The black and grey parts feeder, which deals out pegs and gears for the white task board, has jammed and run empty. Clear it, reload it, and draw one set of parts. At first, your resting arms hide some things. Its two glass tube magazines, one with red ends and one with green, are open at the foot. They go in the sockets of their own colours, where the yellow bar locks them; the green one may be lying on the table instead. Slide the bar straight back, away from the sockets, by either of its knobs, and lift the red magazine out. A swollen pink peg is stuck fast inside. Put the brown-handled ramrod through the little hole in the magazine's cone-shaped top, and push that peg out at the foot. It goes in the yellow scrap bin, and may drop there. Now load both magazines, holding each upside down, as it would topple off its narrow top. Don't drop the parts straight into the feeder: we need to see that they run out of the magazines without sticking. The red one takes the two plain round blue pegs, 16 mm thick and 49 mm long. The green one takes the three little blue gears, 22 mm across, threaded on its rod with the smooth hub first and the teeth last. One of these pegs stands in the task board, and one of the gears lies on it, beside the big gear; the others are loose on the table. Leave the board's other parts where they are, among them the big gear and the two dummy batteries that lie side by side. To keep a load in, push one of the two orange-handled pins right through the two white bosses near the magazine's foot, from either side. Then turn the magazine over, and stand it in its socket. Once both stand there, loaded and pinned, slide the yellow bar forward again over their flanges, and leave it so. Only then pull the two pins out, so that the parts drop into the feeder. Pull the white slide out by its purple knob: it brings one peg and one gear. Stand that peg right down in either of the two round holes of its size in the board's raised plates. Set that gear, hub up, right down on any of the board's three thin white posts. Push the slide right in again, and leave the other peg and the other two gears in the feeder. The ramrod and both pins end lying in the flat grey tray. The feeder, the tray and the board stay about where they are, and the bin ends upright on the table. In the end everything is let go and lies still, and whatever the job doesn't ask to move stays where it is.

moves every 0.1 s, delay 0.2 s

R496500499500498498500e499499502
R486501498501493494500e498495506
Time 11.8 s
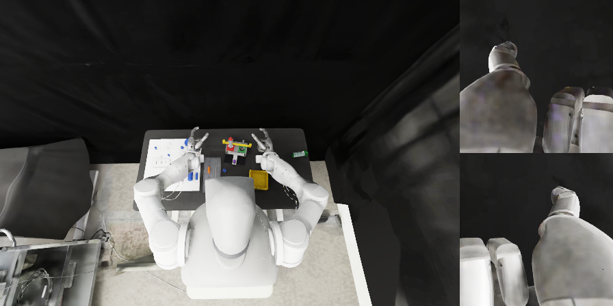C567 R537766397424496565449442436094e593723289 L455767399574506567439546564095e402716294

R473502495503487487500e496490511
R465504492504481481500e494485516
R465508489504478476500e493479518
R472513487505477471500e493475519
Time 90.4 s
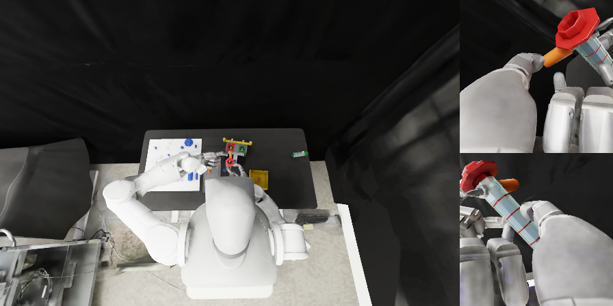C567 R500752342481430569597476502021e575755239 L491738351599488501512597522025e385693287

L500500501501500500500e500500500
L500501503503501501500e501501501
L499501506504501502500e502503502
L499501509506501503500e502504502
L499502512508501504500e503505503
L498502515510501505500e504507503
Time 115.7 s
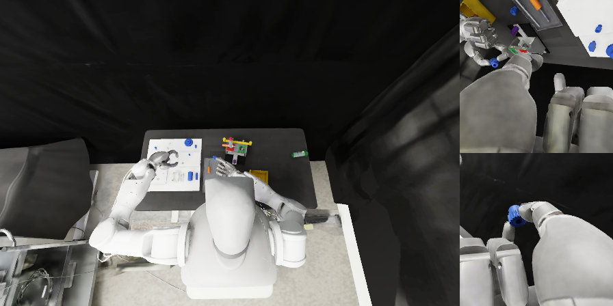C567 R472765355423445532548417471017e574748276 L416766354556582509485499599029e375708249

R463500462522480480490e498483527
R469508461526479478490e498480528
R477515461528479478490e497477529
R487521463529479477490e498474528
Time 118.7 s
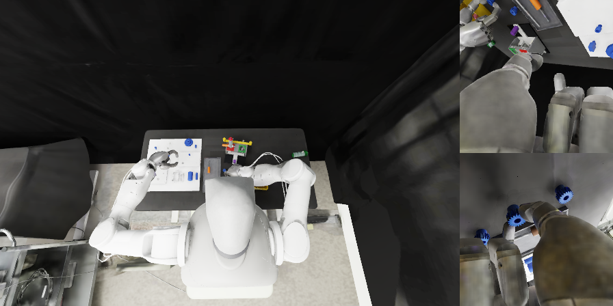C567 R495806334482597483552495415017e571699312 L416766354556582509485499599029e375708249

R499506499
R499505499
R500505499
R500503499
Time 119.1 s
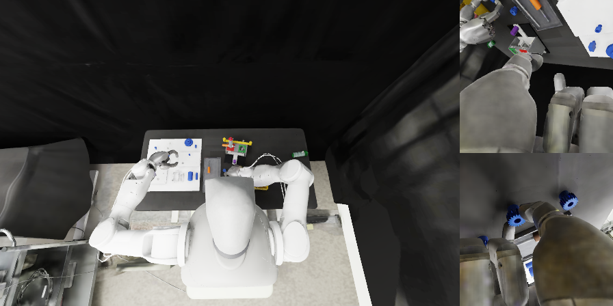C567 R495809334482597483552495415017e570701312 L416766354556582509485499599029e375708249

R500502499
R500502499499500500519
R500501498499500500519
R501501498499500500515
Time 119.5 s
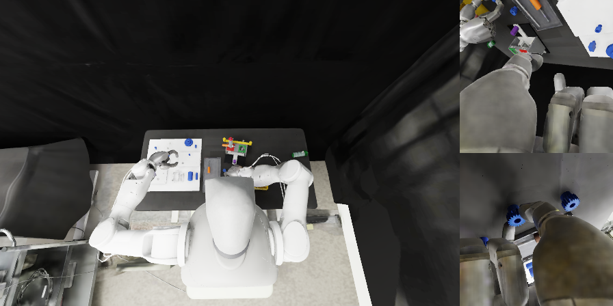C567 R495810334482597483552495415017e570702312 L416766354556582509485499599029e375708249

hold
hold
hold
hold
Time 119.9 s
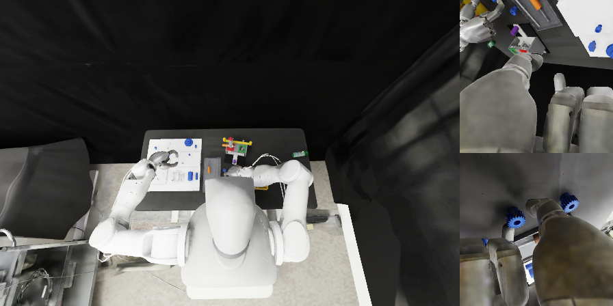C567 R495810334482597483552495415031e570702312 L416766354556582509485499599029e375708249

R500494500500500500511
R500488500500500500511
R500486501501500500505
R500488501
R500493502
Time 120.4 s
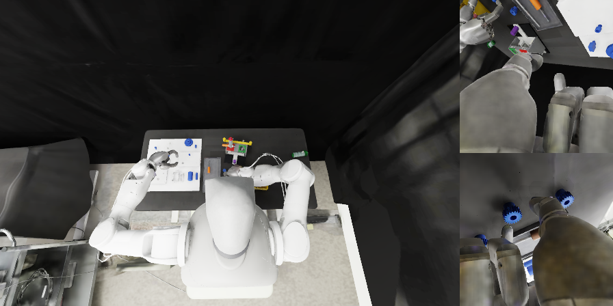C567 R495807333482597482552494415041e571700312 L416766354556582509485499599029e375708249

R500498502
hold
hold
R517496518503500496500e506493499
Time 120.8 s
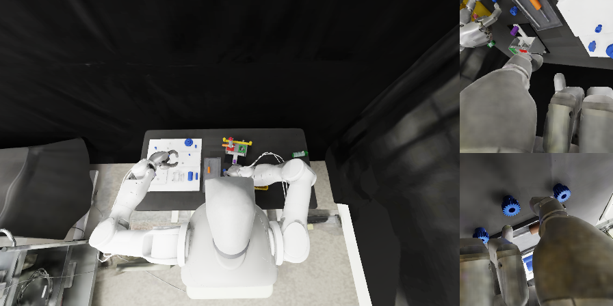C567 R495805334482597483552495415041e572697312 L416766354556582509485499599029e375708249

R561482561510501487500e520475495
R612459599515504477500e535458487
R576468565510504485500e524472490
R584458557509506485500e524474486
R617441565509509479500e531467479
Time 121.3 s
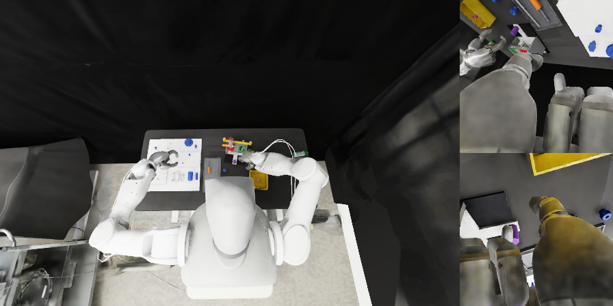C567 R523796359502600497549496413041e581687309 L416766354556582509485499599029e375708249

R595447548508510484500e524475481
R538478516503504494500e510490492
R506496503
R499500500
